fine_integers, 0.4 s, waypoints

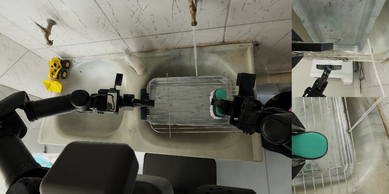R 351 -264 89, 43 32 -84, -3 -93 -37, 49. L 331 24 128, 4 -90 -42, 2 -42 91, 15. Camera 145 -196 867, 27 30 -91, 8 -95 -29
35145,-26380,8927,-27059,1562,-6061,4896,33110,2380,12847,20080,530,296,1474

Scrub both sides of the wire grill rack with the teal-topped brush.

34809,-21012,10434,-26841,303,-6182,144,33102,2389,12826,20076,536,291,0
